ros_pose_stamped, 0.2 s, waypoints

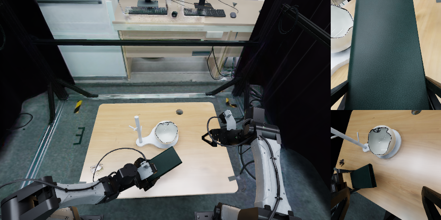R 282 -274 269, 41 55 -72, 30 -83 -46, 98. L 211 -14 83, 48 -71 -51, -87 -47 -16, 90. Camera -58 -45 885, 62 -4 -78, -3 -100 3
right_pose: {position: {x: 0.2822, y: -0.2744, z: 0.2692}, orientation: {x: -0.924, y: -0.089, z: -0.249, w: 0.275}}
right_gripper: {position: 0.0982}
left_pose: {position: {x: 0.2107, y: -0.0143, z: 0.0831}, orientation: {x: 0.725, y: -0.478, z: 0.459, w: 0.189}}
left_gripper: {position: 0.0905}

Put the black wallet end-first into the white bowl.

right_pose: {position: {x: 0.2775, y: -0.2399, z: 0.2781}, orientation: {x: -0.873, y: -0.121, z: -0.281, w: 0.380}}
left_pose: {position: {x: 0.2266, y: -0.0421, z: 0.1179}, orientation: {x: 0.707, y: -0.406, z: 0.545, w: 0.198}}
left_gripper: {position: 0.0776}
